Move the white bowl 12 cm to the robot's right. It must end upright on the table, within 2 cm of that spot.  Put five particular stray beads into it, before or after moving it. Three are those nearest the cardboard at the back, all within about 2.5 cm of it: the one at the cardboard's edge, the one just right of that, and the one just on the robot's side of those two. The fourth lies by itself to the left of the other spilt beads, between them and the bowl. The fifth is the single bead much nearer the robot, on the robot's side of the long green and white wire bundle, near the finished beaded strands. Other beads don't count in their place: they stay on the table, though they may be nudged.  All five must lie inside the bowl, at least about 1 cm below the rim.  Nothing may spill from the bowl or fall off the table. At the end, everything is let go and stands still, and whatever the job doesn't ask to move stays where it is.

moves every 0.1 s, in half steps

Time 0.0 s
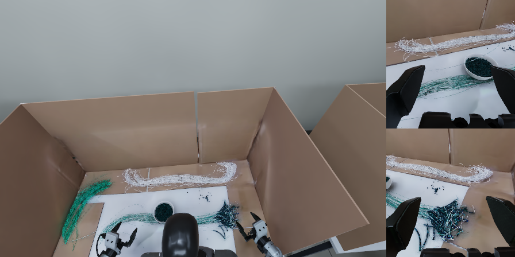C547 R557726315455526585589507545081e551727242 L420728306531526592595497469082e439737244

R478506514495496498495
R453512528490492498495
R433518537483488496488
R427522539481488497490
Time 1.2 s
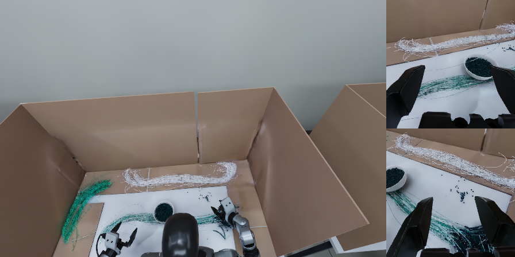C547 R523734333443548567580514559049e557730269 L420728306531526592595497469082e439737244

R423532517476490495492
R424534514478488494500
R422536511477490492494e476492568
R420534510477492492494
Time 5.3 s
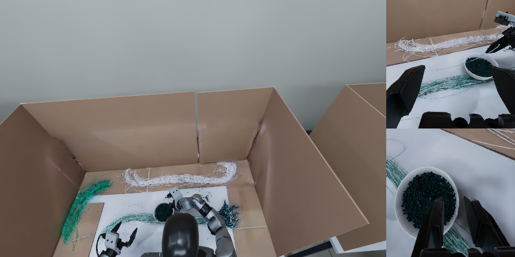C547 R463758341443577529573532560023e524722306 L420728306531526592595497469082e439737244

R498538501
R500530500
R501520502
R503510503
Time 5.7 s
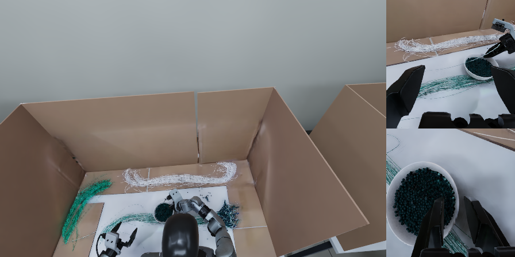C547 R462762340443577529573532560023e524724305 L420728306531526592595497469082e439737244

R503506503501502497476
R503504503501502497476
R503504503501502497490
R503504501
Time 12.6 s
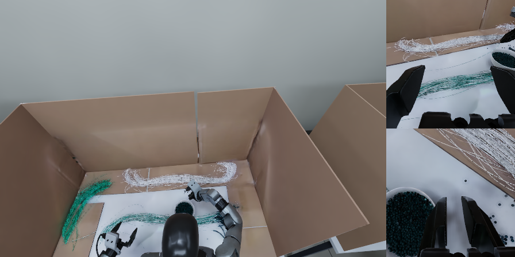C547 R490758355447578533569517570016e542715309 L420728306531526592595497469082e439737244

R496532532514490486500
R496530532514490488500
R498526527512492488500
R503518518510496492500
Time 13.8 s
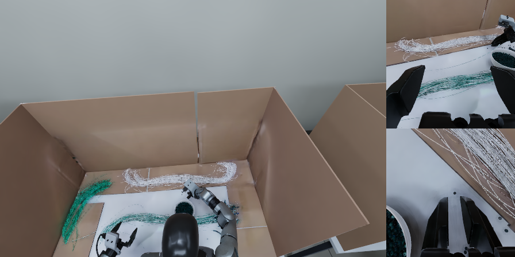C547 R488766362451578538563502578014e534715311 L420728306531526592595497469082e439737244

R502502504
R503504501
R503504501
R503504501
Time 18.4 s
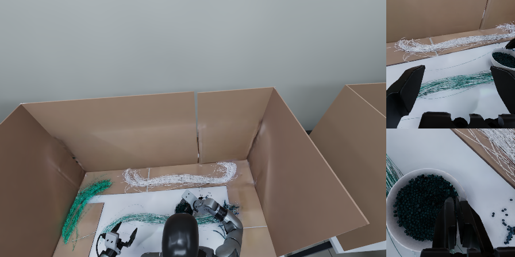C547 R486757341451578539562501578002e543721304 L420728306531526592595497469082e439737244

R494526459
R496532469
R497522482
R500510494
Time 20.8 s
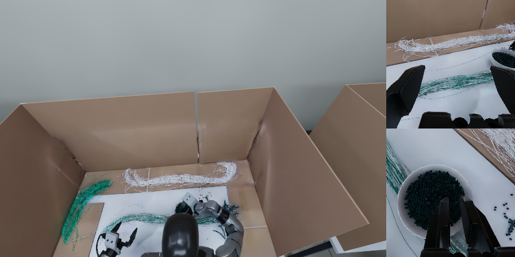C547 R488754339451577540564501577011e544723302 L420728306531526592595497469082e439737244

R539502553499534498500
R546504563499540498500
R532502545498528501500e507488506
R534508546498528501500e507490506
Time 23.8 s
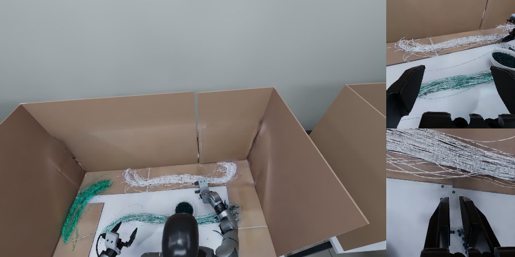C547 R509767367488579560598500520011e538722305 L420728306531526592595497469082e439737244

R499530518
R501534517
R505532511
R505522507
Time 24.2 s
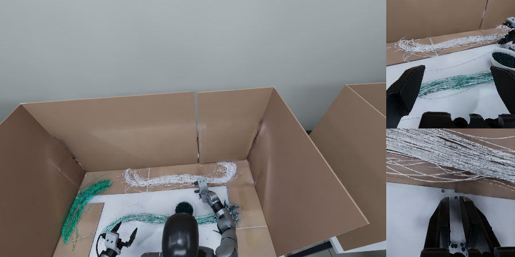C547 R508772370488579560598500520011e535722306 L420728306531526592595497469082e439737244

R504514505
R503506503502500499488
R504506498499500498488
R500506496
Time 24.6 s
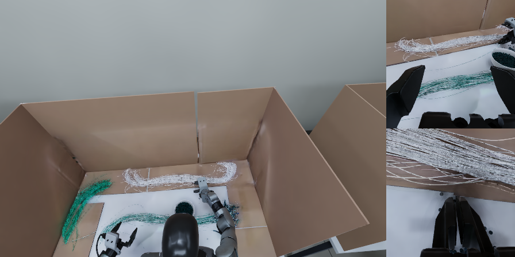C547 R509772371488578561598500520002e535722306 L420728306531526592595497469082e439737244

R503506497
R503506497
R503494497
R503480497
R500460496
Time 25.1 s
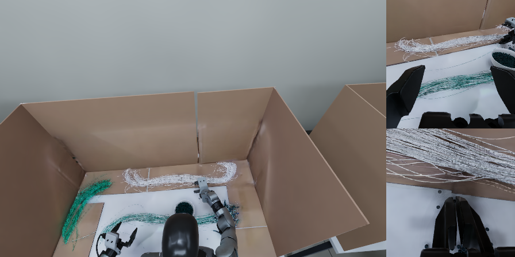C547 R510771370489579560598498520002e535721306 L420728306531526592595497469082e439737244

R496444502
R494456502
R493476503
R494490502
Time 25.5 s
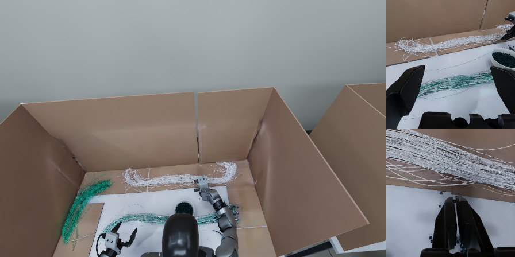C547 R509766370489579560598498520002e537720307 L420728306531526592595497469082e439737244

R497490503
R497490503
R495490504
R499494503
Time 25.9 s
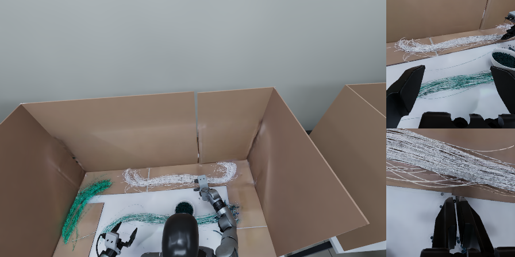C547 R509765370488579560598499520002e537720307 L420728306531526592595497469082e439737244

R499496503
hold
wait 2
R487484479500494500498
R476468458500486500498
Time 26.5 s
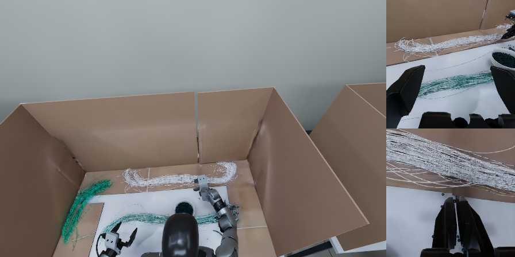C547 R508763369487579561598499521002e537721306 L420728306531526592595497469082e439737244

R457450429501476502498
R447440414501470502498
R446450412501470502498
R451466419501474502498
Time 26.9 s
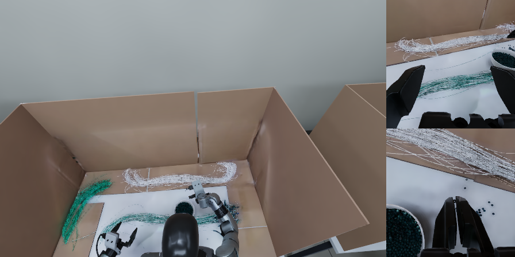C547 R500754355478578559593500536002e539725303 L420728306531526592595497469082e439737244

R455478423500478500498
R458500426500478500498
R459522428500478500498e509520475
R463536431500478500498e514520472
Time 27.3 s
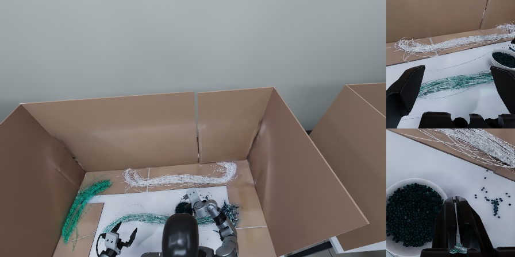C547 R493754343471577556588499547002e538729298 L420728306531526592595497469082e439737244

R469526452498484501498
R474530459498486501498
R481534465500488500498
R480536463500488500498
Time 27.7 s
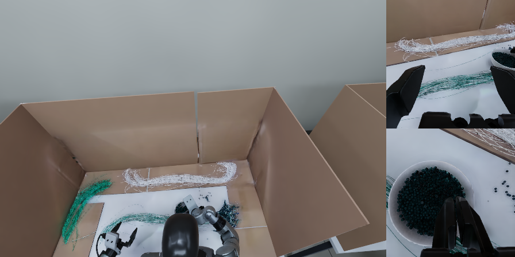C547 R488759336465577553584500555002e539731295 L420728306531526592595497469082e439737244

R486522478500492500498
R493512488
R499508492497498499514
R499506492497500499510
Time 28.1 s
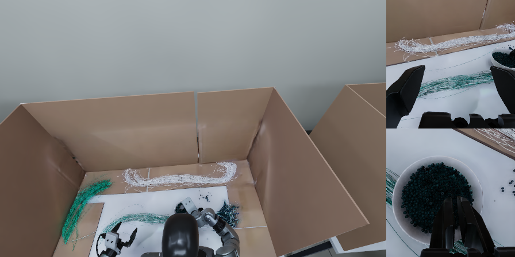C547 R487760335464577553583500556008e539732294 L420728306531526592595497469082e439737244

R499506492497500499506
R500508494
R500506494
R500506496
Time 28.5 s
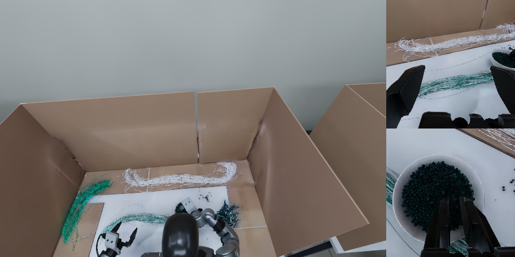C547 R487760335464577553583500556012e539732294 L420728306531526592595497469082e439737244

R501494497
R499482498
R502466506
R504454514e505476528
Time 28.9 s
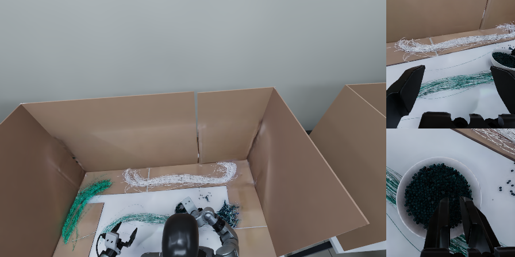C547 R488757335465577553582499557012e538731295 L420728306531526592595497469082e439737244

R504468509e509480522
R501486502
R497498497
hold
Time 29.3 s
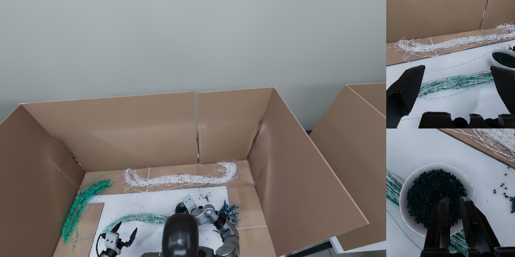C547 R488754336464577552582500557012e539729298 L420728306531526592595497469082e439737244

hold
hold
hold
hold
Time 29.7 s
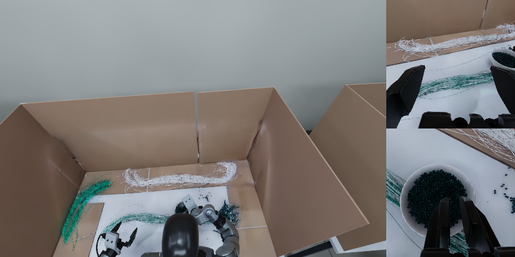C547 R488754336464577552582500557012e539729298 L420728306531526592595497469082e439737244

hold
R512500523500510500500
R523500545500518500500
R535502568500528500500
R539504577502532499500
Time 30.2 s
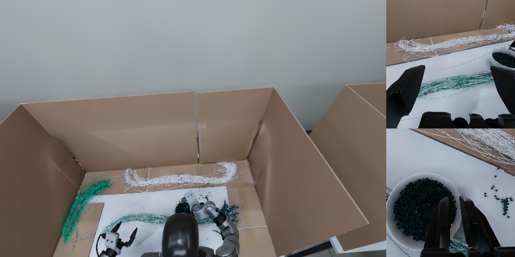C547 R491754343470578555588501548012e539727300 L420728306531526592595497469082e439737244

R535506568502530499500
R537514567502530499500
R538522571500532500500
R533520564499528498500
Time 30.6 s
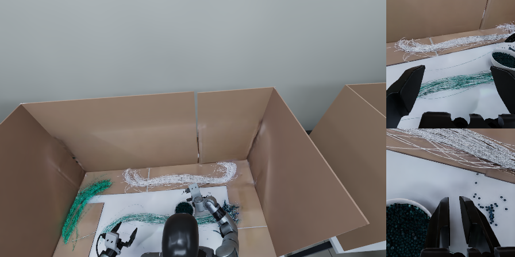C547 R497757354480578559595501531012e538725302 L420728306531526592595497469082e439737244

R530524557501526497500
R526526548502524499500
R525526544502522499500
R520520537502518499500
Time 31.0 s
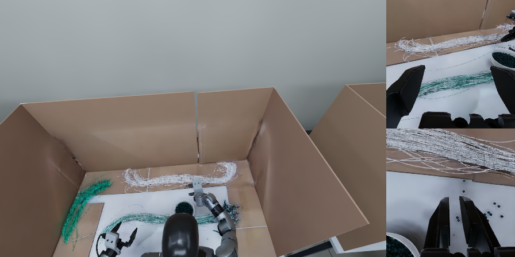C547 R501762362489579560598501518012e536724304 L420728306531526592595497469082e439737244

R514514529503512497500
R511512521503508497500
R508510520503506497500
R508506518502506499500
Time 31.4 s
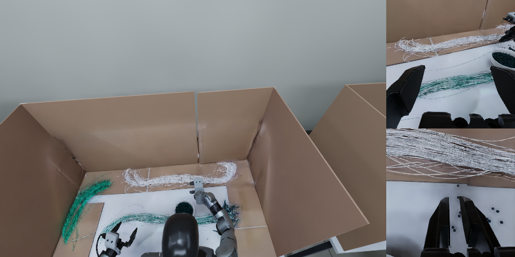C547 R503765365493579561599500512012e534723305 L420728306531526592595497469082e439737244

R507506517502506499500
R506504515502506499500
R507504517504506498500
R507504517504504498500
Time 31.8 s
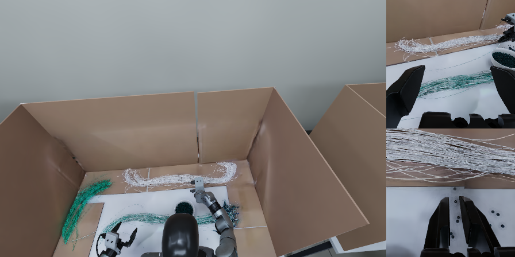C547 R504767367495579561600501508012e533723306 L420728306531526592595497469082e439737244

R504500514
R501498508
R498496505
R498494505
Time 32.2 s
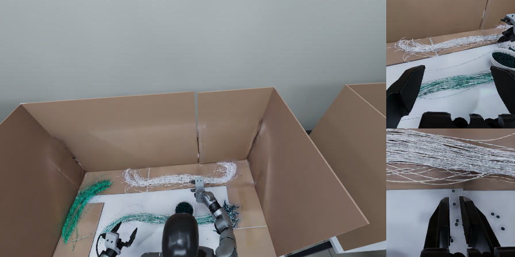C547 R504767368495579561600501507012e532722306 L420728306531526592595497469082e439737244

R500494504
R500494504
R500496504
R499496503
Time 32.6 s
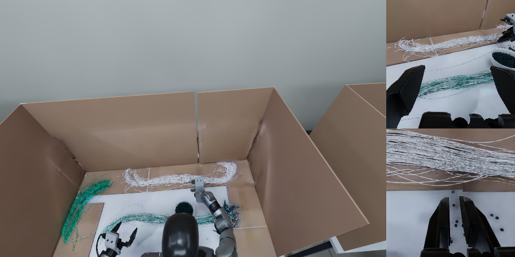C547 R504767368496579561600500507012e532722306 L420728306531526592595497469082e439737244

hold
hold
hold
hold
R500514506
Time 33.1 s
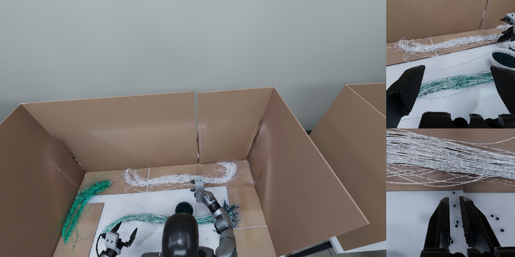C547 R504767369495578562600500508012e532722306 L420728306531526592595497469082e439737244

R498530512
R501534513
R504528509
R503516507
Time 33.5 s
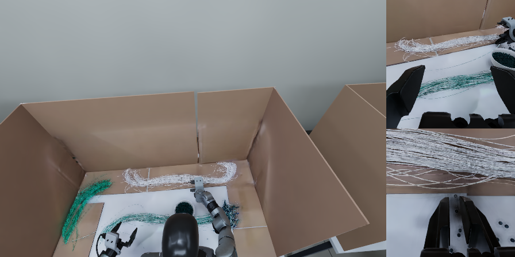C547 R504771370495579562600500507012e530721307 L420728306531526592595497469082e439737244

R502510506
R502506504
R502504504
R499502503499500498488
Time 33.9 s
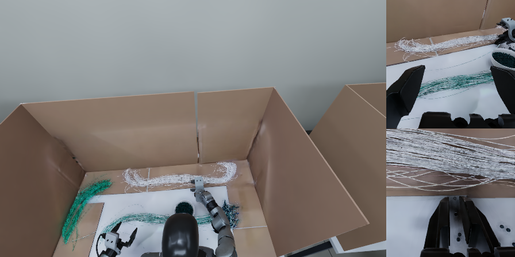C547 R504772371496579562600500507007e529721308 L420728306531526592595497469082e439737244

R500502500499500498488
hold
hold
hold
R502492499
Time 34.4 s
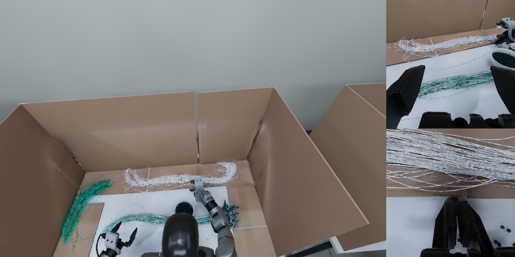C547 R504772371496579562600499508002e529721308 L420728306531526592595497469082e439737244

R501480497
R500462496
R497450493
R495466493
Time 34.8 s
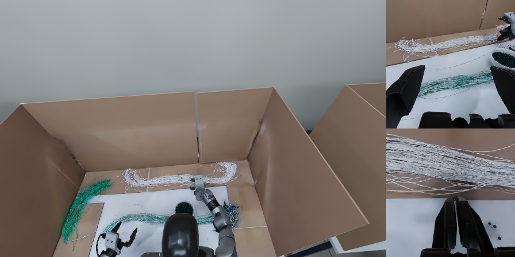C547 R505766371497578563600498508002e531720308 L420728306531526592595497469082e439737244

R495486493
R498498496
hold
hold
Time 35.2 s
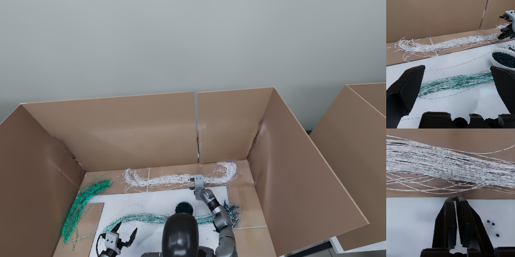C547 R504764371496578562600498508002e531720308 L420728306531526592595497469082e439737244

hold
R487486479499494503498
R474472459501484502498
R461462443501476502498
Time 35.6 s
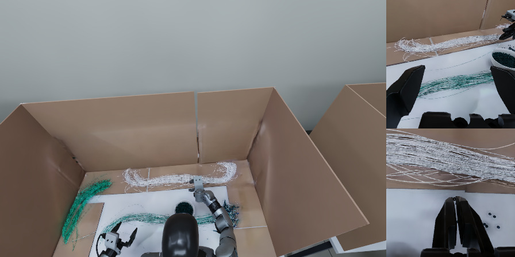C547 R502762366493579561599499513002e533722306 L420728306531526592595497469082e439737244

R456456440501472502498
R458458440501472502498
R458466435501472502498
R456474432501472502498
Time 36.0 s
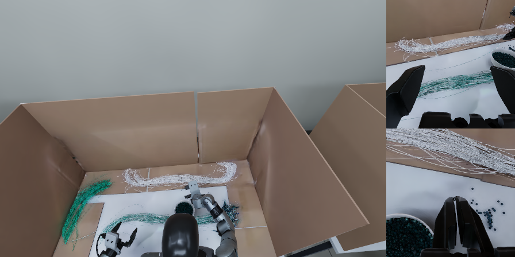C547 R495756356483578560596499529002e535725303 L420728306531526592595497469082e439737244

R456480432501474502498
R454496430501472502498
R456510430501470502498
R462516440501474502498
